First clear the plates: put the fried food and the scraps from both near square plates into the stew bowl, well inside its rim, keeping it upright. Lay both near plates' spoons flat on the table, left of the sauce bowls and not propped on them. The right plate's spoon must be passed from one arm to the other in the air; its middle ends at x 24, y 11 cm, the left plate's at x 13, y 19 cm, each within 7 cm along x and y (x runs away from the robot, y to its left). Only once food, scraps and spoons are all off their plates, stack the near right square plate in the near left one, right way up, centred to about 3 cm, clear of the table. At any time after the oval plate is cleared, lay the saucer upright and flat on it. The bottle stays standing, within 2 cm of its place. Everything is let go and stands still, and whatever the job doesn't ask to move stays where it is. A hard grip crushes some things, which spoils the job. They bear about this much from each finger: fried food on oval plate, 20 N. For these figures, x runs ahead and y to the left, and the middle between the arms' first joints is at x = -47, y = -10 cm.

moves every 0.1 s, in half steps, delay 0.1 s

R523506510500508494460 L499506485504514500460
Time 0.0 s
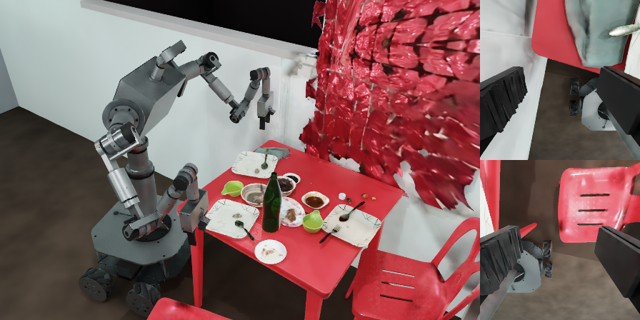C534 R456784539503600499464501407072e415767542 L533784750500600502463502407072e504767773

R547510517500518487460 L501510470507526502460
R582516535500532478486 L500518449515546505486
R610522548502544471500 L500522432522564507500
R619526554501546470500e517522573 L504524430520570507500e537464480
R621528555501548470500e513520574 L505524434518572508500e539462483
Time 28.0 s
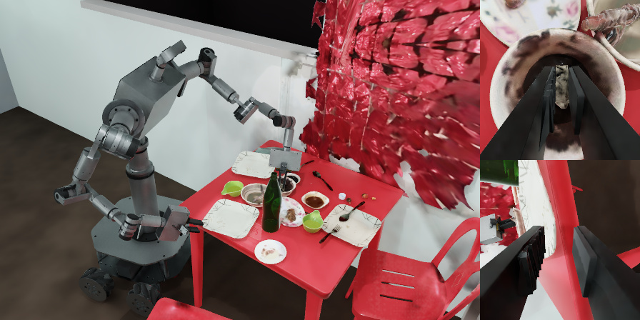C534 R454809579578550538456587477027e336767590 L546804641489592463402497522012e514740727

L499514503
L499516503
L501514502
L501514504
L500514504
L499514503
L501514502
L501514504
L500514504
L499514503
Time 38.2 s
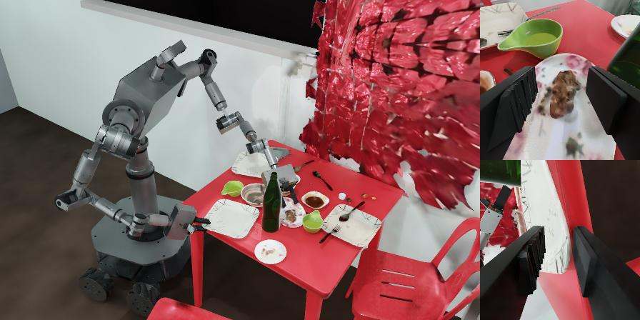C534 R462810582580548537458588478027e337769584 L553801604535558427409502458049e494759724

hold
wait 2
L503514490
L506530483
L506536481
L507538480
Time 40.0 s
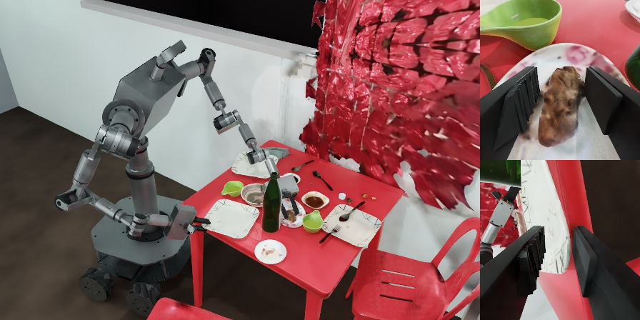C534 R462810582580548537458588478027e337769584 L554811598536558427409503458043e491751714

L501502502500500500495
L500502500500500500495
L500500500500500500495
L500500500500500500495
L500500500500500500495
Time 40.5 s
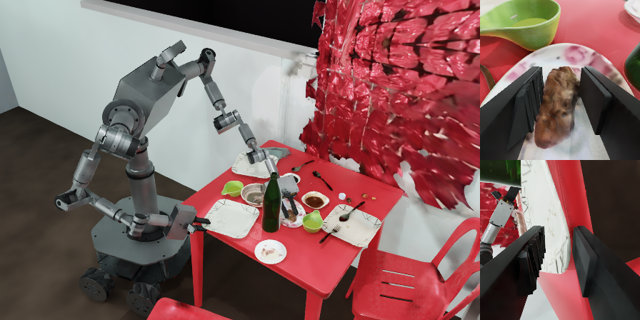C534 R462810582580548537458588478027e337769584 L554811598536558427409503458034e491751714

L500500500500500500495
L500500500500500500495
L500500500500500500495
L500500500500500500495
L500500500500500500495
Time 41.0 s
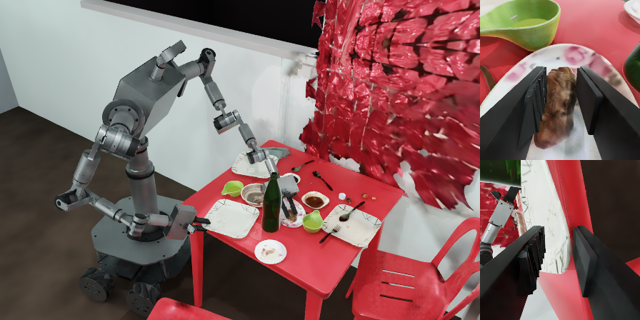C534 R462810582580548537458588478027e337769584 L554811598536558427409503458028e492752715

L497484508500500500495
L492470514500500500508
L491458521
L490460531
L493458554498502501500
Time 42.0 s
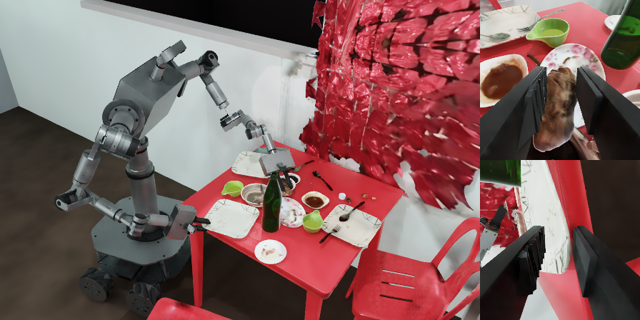C534 R462810582580548537458588478027e337769584 L549793629532558425408501462028e498768748

L483506592503504501500
L489512566503504501500
L496534529
L504550499
L505546490
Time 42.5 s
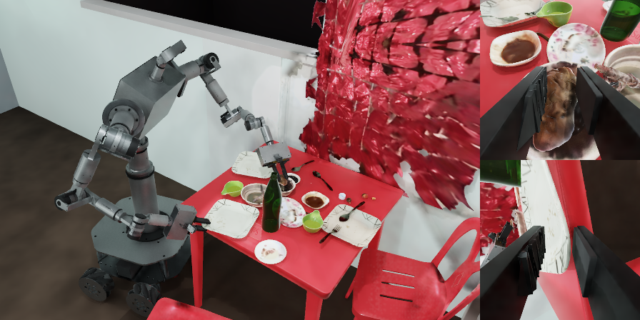C534 R462810582580548537458588478027e337769584 L548798643530559425407502463028e497772763

L503536490
L502518495
hold
hold
hold
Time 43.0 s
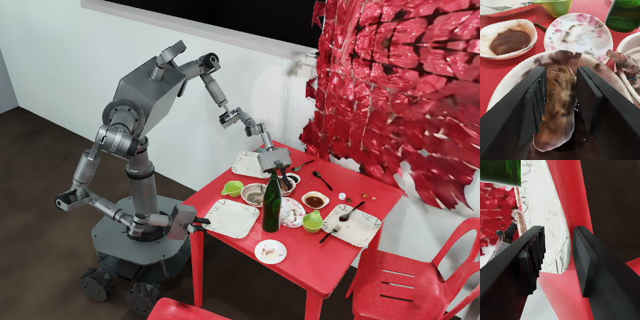C534 R462810582580548537458588478027e337769584 L549803642530559425407501463028e496772762

hold
R500500500499500498474 L500500500500500500519
R500500500499500498474 L497500499500500500519
R501500502500500500495 L500500500500500500505
R500500500500500500495
R500500500500500500495
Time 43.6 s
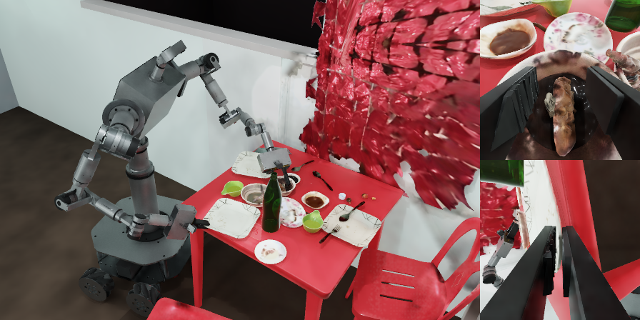C534 R462809582580547537459588478006e337769584 L548803641530560426407501463047e496772762

hold
R496490491501500497495 L496480506
R492480479 L494458513
R496460489505498490495 L500448523497496499500
R501442502508498482495 L508448533497492497500
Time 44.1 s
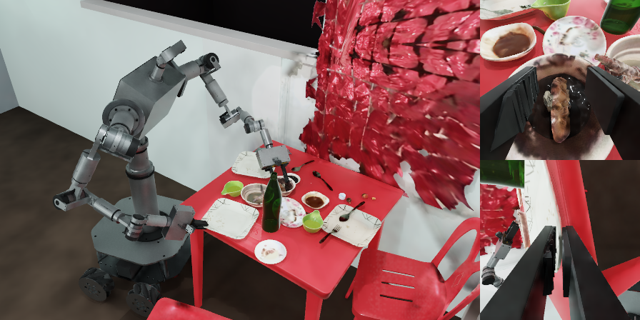C534 R461805580581544538461590479006e337768583 L547796644531559425407502463047e496773764

R511450534507496489495 L536458557495478498500
R520462563505494496495 L563470581493464498500
R529468583503492497495 L571474591492462497500
R534472596504492499496 L571482593495462498500
R534476602502492499496 L554488569496472500500
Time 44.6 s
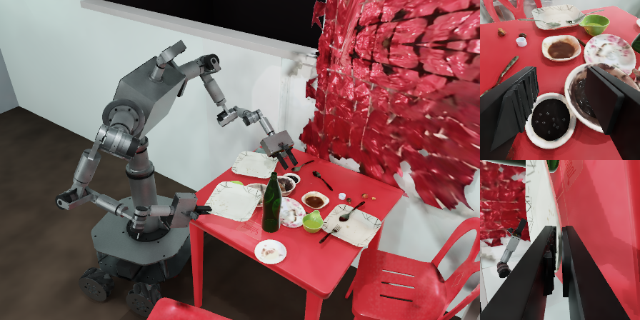C534 R465796594581538544467593482006e338769587 L561788662551555434420501440047e492775771

R534482602500492500496e525516514 L536492544496482500500
R535486604500492500496e528518513 L517498523499490498500
R533488603500492500496 L504500505
R533490603500494500496
R534494602498496501496e538514533
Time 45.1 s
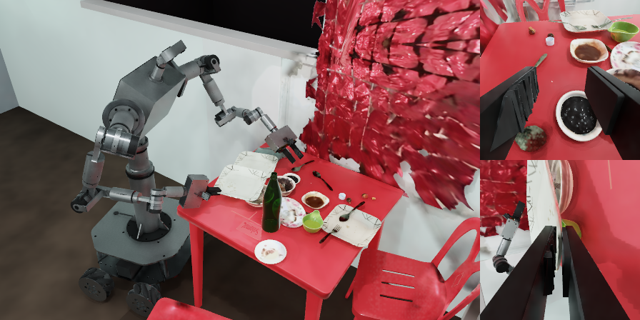C534 R475793624578539549466592480006e347773596 L568786671559553440428501430047e489776773

R535496604498496501496e540514526
R533498603496496501496
R534500602
R534500602498498501496e543504541
R531504606496498501496e544504531
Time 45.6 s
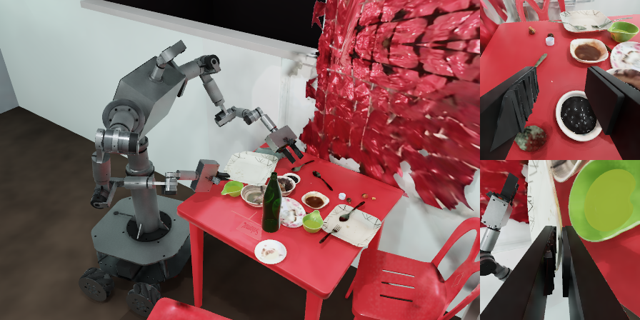C534 R485794652576542550464591479005e357774609 L568786671559553440428501430047e489776773

R534508602
R532514601496498501496
R529518598494500502496
R523516573e550514496
R517512549496500500496e538512494
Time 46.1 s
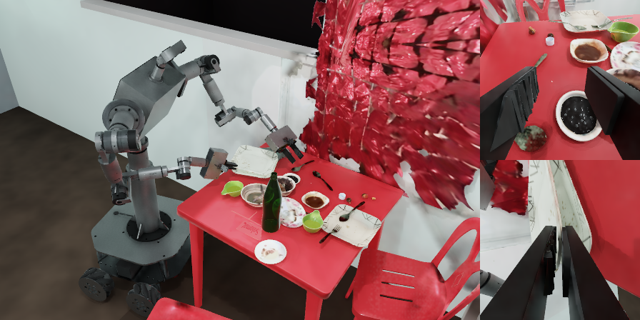C534 R492798678575544548463590476005e368775615 L568786671559553440428501430047e489776773

R509506524
R504498505
hold
hold
R503506501
R505514502501498497496
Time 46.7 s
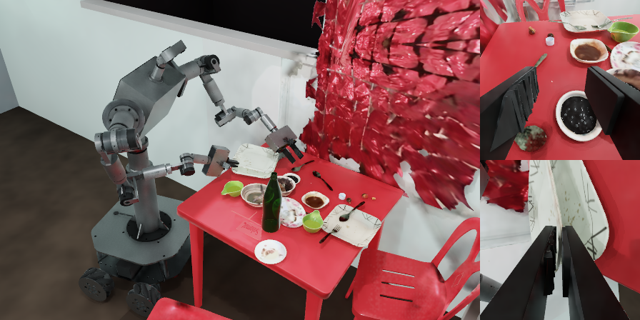C534 R494800680576545547463589475005e373777614 L568786671559553440428501430047e489776773

R504518505e521518464
R505520502e524520463
R504518499
R502516499
R500508500
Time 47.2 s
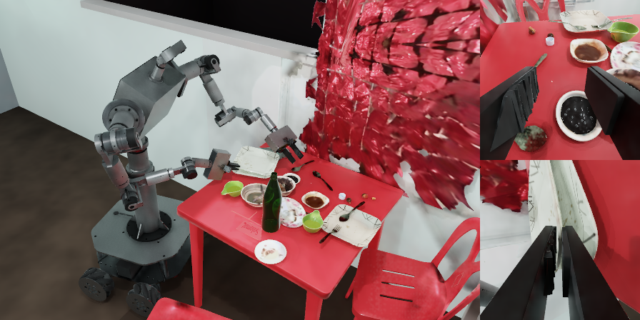C534 R495805680576544548464590474005e377780608 L568786671559553440428501430047e489776773

Re508506486
Re508506486
hold
hold
hold
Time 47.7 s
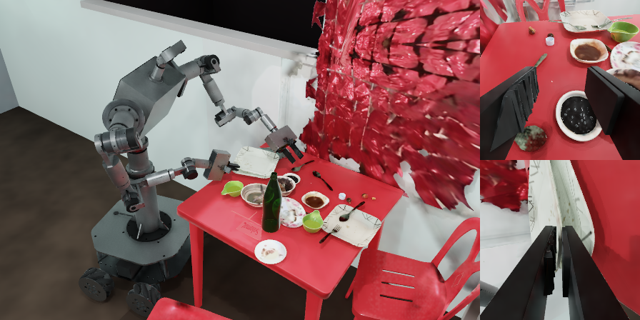C534 R495805681575544548464590475005e378781606 L568786671559553440428501430047e489776773

R500500500499500498514
R500500500499500498514
hold
hold
hold
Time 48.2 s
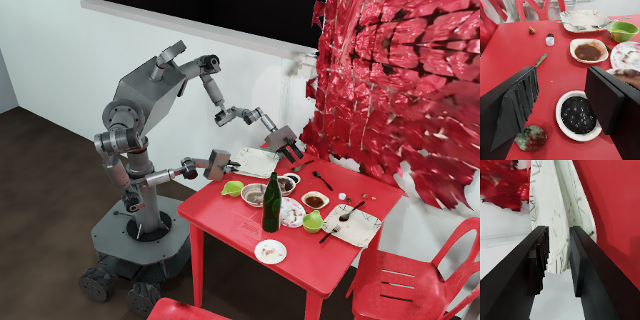C534 R495805681576544548464590475019e376781606 L568786671559553440428501430047e489776773

hold
R485490489
R467480476
R471482475496500500500
R477488474493500498500
R490484444471488492500e531522429
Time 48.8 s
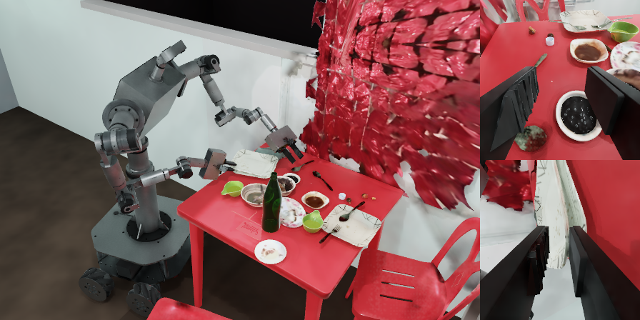C534 R489800676576544547465590473019e375781600 L568786671559553440428501430047e489776773

R498480411446476488500e568530397
R514478384433472482500
R522478376431472481500
R525482375433472482500
R528494370432472483500
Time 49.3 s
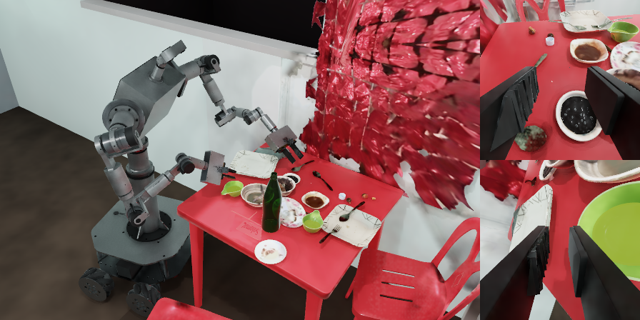C534 R491796647572560536490559420019e390784578 L568786671559553440428501430047e489776773

R527504368432472485500
R530506369433472487500
R528512370431474488500e527474419
R527514368431474488500e510474426
R522516372432474489500
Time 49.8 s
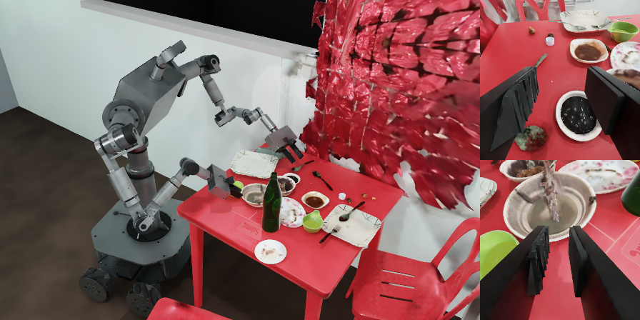C534 R498798612573567514521497402019e401778553 L568786671559553440428501430047e489776773

R521516370430476490500
R521514368429474488500
R519514369429474488500e469468430
R520516371428476491500e462472444
R518520371426476492500
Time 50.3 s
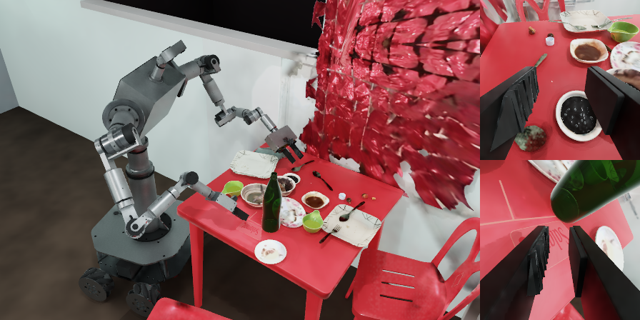C534 R504801578580559489539436434019e399769533 L568786671559553440428501430047e489776773

R520524377427474493500
R525526384430476495500
R518526416447482496500e477484479
R516516447464488496500e483496494
R507510474485496499500
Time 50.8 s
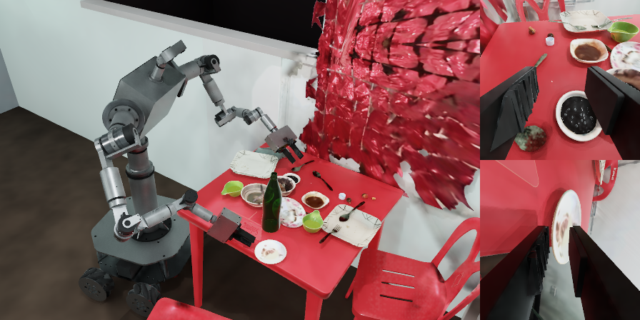C534 R510807553586544476542410486019e393762523 L568786671559553440428501430047e489776773

R500504494
hold
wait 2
R508508499
R516516496
R525510493
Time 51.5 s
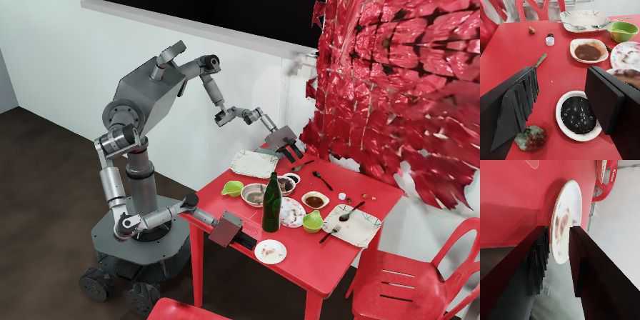C534 R511809551586544476543410488019e394762523 L568786671559553440428501430047e489776773

R528504494
R516500496
R504498499e493506505
Re493506505
hold
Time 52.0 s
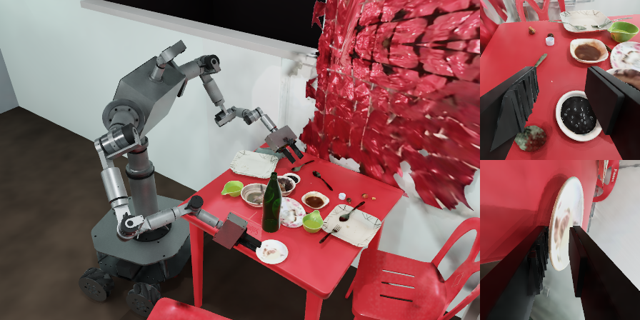C534 R515809551586544476543410488019e395763524 L568786671559553440428501430047e489776773

hold
hold
R502502499
R504502499
R504502499
R504502500
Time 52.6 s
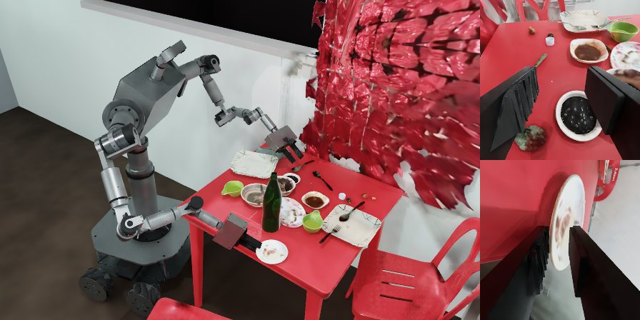C534 R515810550586544476543410488019e395763525 L568786671559553440428501430047e489776773

hold
Re493506505
Re491506505
hold
hold
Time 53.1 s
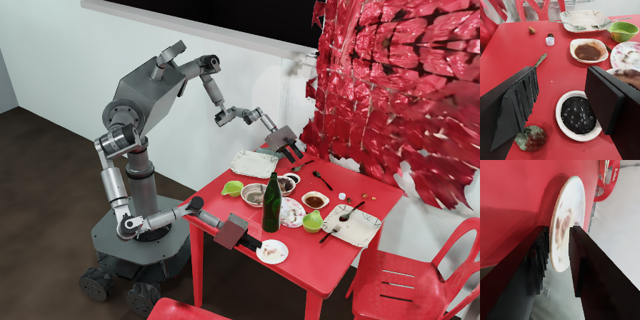C534 R516810551586544476543410488019e395764525 L568786671559553440428501430047e489776773

hold
R500500500502500499481
R500500500502500499481
hold
hold
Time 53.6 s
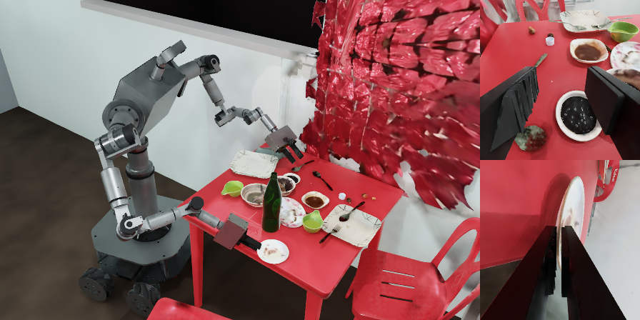C534 R516810551587544476543410488004e394764525 L568786671559553440428501430047e489776773

hold
R498480501499500496497
R496460501499500492497
R489454504500498489497
R481456507498496490497
R452472527501488491497
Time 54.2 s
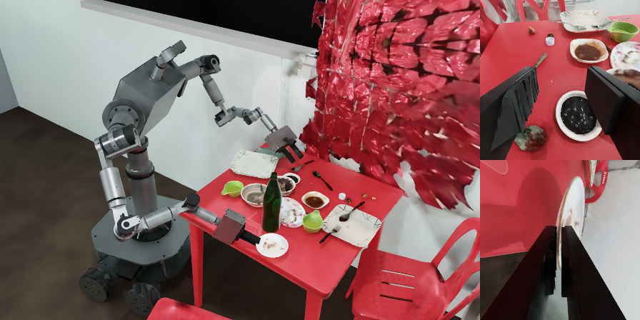C534 R514801552590538478537408489004e390762523 L568786671559553440428501430047e489776773

R424486543503482492497
R410494555502478493497
R405498566502476493497
R418498578502474495497e431488498
R431500588500472496497e441498507
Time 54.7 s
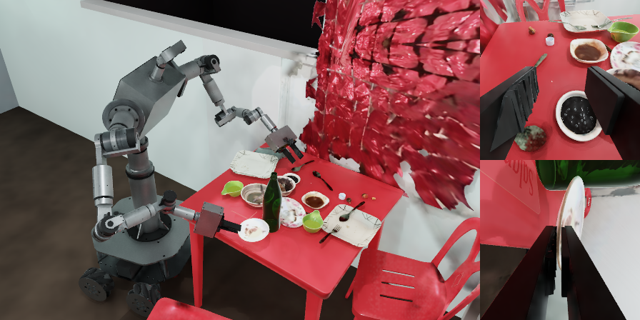C534 R492798569595531498531405494004e377758519 L568786671559553440428501430047e489776773

R456498598499472496497
R478494607499472496497
R512486606499476496497
R535484604497478499497
R561482593498482501497
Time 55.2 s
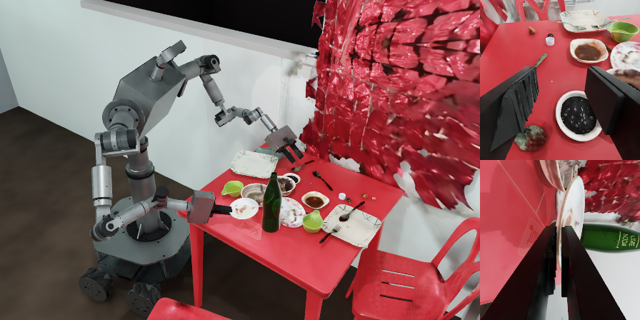C534 R488796594594528519528404503004e376761523 L568786671559553440428501430047e489776773

R582480580499486503497e596534539
R595484560498492507497e600528544
R605488546499498509497
R611492522498504511497
R615492506496508512497
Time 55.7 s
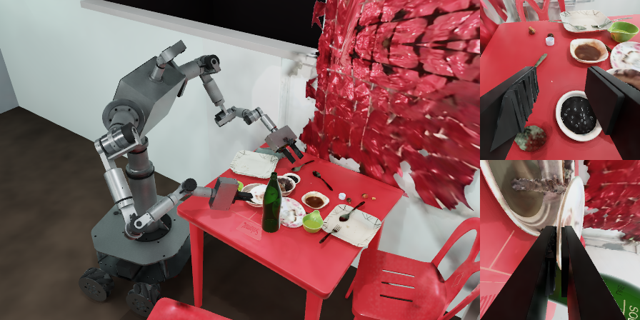C534 R515793611590536525536407508004e404768534 L568786671559553440428501430047e489776773

R608510491497512516497e573510562
R606516475496518517497e561514571
R573526477497516516497
R544524487498510511497
R522510496500506504497e507510529
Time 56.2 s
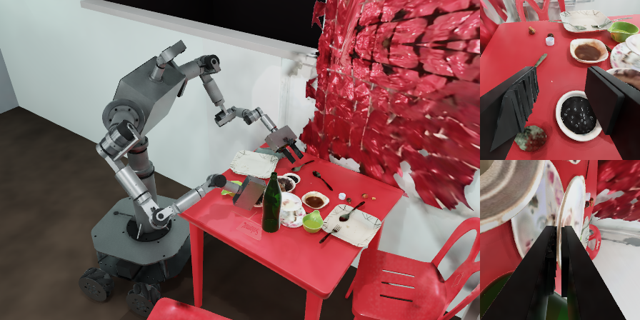C534 R537799606586550512550413507004e420769546 L568786671559553440428501430047e489776773

R504502500e494510517
hold
hold
hold
hold
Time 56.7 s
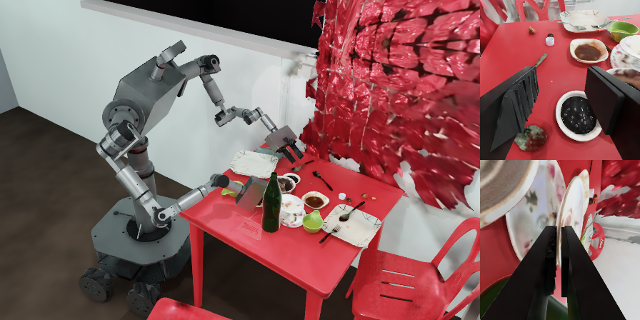C534 R538799607585551512550414506004e421770549 L568786671559553440428501430047e489776773

R502508499
R502518499
R499524498
R499526498e475524531
R500522500e472528538
R496520501
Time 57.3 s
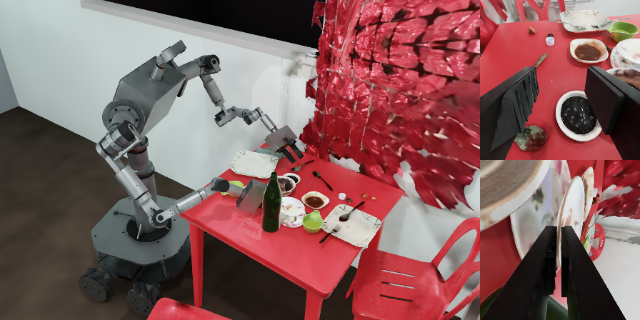C534 R538804606586550512550413506004e418773552 L568786671559553440428501430047e489776773

R496512501
hold
hold
hold
hold
R500500500501500502514
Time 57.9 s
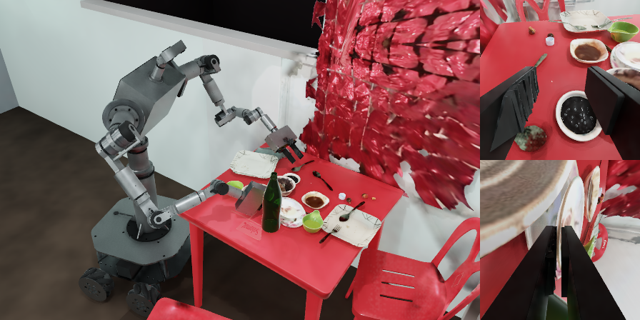C534 R538806606585551512550414506004e416774554 L568786671559553440428501430047e489776773

R500500500501500502514
hold
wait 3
R497500499
R493500498
R489498498
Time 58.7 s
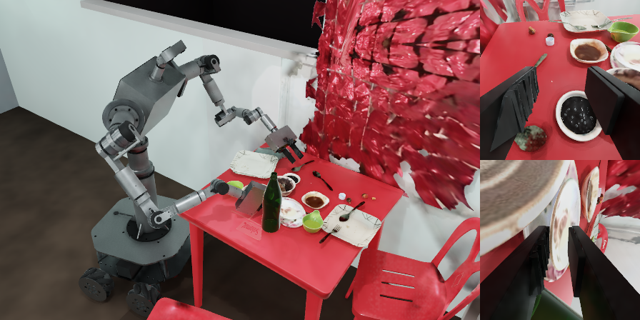C534 R537806607585551512550414506018e415775554 L568786671559553440428501430047e489776773

R487496499e476516522
R475484497e467520521
R464476494
R474480493
R485486495
